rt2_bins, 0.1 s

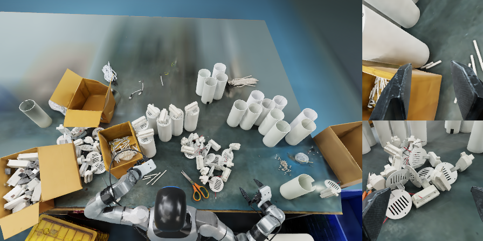R 167 -357 181, 84 46 -29, 46 -88 -6, 82. L 263 142 174, 69 -31 -65, -70 -53 -49, 37. Camera -82 -12 1123, 54 -1 -84, 2 -100 3

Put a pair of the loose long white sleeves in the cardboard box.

0 128 128 128 128 128 128 0 123 126 106 119 147 134 140
